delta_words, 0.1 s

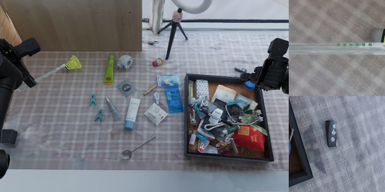R 460 777 429, 15 91 38, 93 0 -37, 49. L -457 783 424, -8 99 11, 59 13 -80, 12. Camera 863, 1 91 42, 100 -2 0

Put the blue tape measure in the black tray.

R right 3 near 3 tipaway 0 close 43 L close 12
